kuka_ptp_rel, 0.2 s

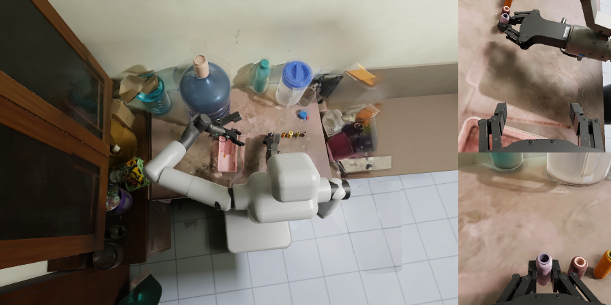R joints -12 11 -45 -110 20 16 -61, 396 -79 65, 90 -16 -41, -18 -98 0, 15. L joints -101 65 118 -105 -72 24 -52, 341 111 189, -11 -75 -65, -93 -14 33, 71. Camera -104 215 1419, 29 -3 -96, -8 -100 0

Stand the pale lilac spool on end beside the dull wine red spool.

R: PTP_REL {A1 0.14, A2 0.09, A3 -0.09, A4 1.17, A5 -0.29, A6 -1.47, A7 0.37}
R: GRIP(0.0)
L: GRIP(71.8)
